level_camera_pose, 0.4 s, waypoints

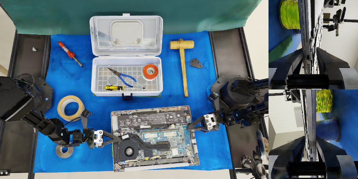R 233 907 148, -97 15 -21, 16 99 0, 16. L -61 909 103, 99 15 2, 15 -99 1, 16. Camera 1001, 1 94 33, 100 -1 0
R558727287403515479516599500016 L485727276599515502515401501016

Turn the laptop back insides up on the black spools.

R558727286404515478515599502052 L487727278599515504515401500052
